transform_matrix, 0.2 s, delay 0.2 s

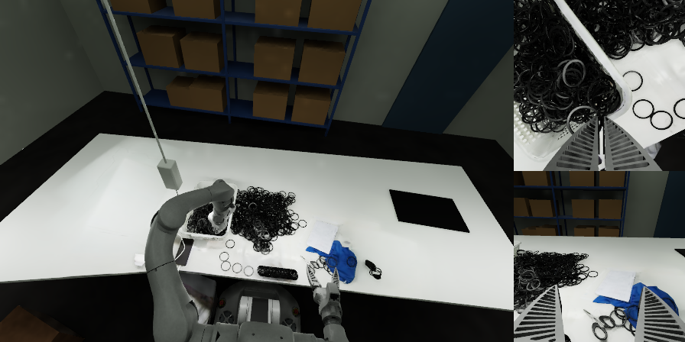R 355 -262 228, 93 -1 -37, -1 -100 1, 119. L 522 285 155, 5 21 -98, -60 -77 -20, 6. Camera -51 35 1280, 68 5 -73, 10 -99 3
right matrix: 0.370 -0.011 0.929 0.355 0.001 -1.000 -0.013 -0.262 0.929 0.005 -0.370 0.228; gripper: 0.119
left matrix: 0.795 -0.605 0.048 0.522 -0.600 -0.772 0.210 0.285 -0.090 -0.196 -0.976 0.155; gripper: 0.006

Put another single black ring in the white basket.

left matrix: 0.741 -0.668 0.070 0.549 -0.661 -0.708 0.247 0.328 -0.116 -0.229 -0.967 0.155; gripper: 0.000
